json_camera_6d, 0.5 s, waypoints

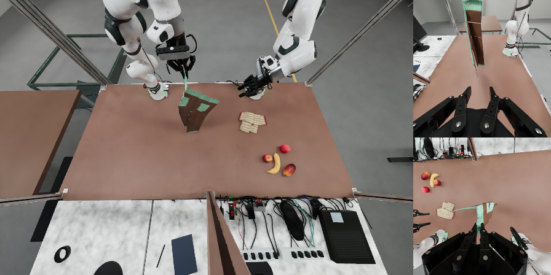R -106 -311 580, 8 41 91, -100 5 7, 11. L 212 -286 729, -71 26 66, -2 -94 35, 51. Camera 1040, 0 -35 -94
{"right": {"position": [-0.106, -0.311, 0.580], "rotation": [0.019, 0.911, -0.412, -0.996, 0.051, 0.067], "gripper": 0.011}, "left": {"position": [0.212, -0.286, 0.729], "rotation": [-0.707, -0.233, -0.668, -0.017, -0.938, 0.346], "gripper": 0.051}}

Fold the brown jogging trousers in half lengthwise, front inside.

{"right": {"position": [-0.108, -0.312, 0.581], "rotation": [0.017, 0.912, -0.410, -0.997, 0.047, 0.063], "gripper": 0.000}, "left": {"position": [0.211, -0.286, 0.729], "rotation": [-0.704, -0.230, -0.672, -0.019, -0.940, 0.342], "gripper": 0.050}}
